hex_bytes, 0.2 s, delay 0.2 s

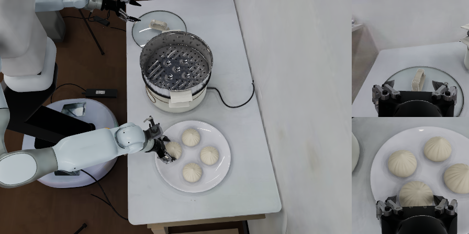R -18 1169 429, 48 86 17, 32 1 -95, 85. L -179 1077 1112, 91 41 6, 2 11 -99, 90. Camera 1190, 0 89 45, 100 0 0

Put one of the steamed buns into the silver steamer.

8027FB802802800808369800800800800800800000
